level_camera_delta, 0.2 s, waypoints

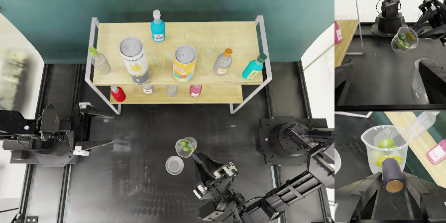R 94 694 31, -56 14 81, 56 -66 50, 20. L -182 604 118, 100 5 0, 1 -1 -100, 68. Camera 894, -2 96 27, 100 2 0

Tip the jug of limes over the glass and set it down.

R492493488501494498480 L500500500500500500500
